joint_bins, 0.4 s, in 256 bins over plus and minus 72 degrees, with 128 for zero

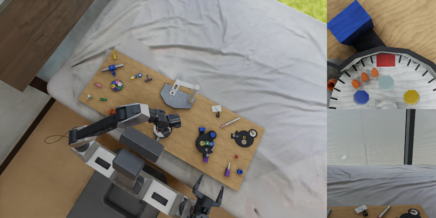R joints 0 1 -2 -2 -2 0, 145 -338 322, 97 -2 -24, -2 -100 1, 95. L joints -50 142 -101 37 14 -18, 281 -4 60, 2 -1 -100, -51 -86 0, 17. Camera 148 -81 1229, 20 11 -97, 49 -87 0

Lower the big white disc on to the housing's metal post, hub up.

128 128 128 128 128 128 255 129 130 129 125 128 129 0
